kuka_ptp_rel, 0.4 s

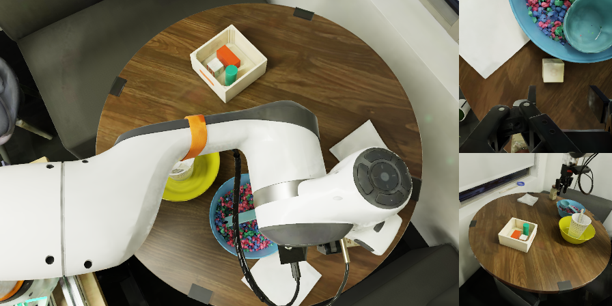R joints -19 21 0 -90 1 111 -1, 632 -214 99, 0 0 -100, 33 94 0, 58. Camera 442 -228 827, 14 27 -95, 89 -46 0

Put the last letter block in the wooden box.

PTP_REL {A1 0.01, A2 0.37, A3 0.00, A4 -2.46, A5 0.01, A6 2.81, A7 -0.03}
GRIP(57.6)
